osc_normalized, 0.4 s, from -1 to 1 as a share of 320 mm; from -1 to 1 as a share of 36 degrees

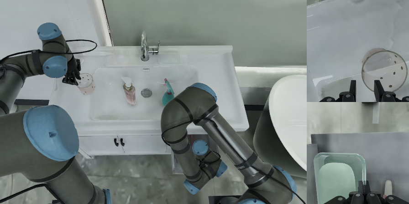R 310 -308 -347, 0 -18 -98, 0 98 -18, 3. L 597 346 120, 0 0 -100, 97 -26 0, 29. Camera 36 0 972, 46 -2 -89, -2 -100 1

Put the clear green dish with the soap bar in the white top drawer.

[0.000, 0.000, -0.001, 0.000, 0.000, 0.000, 0.59, 0.000, 0.000, 0.000, 0.000, 0.000, 0.000, 0.33]
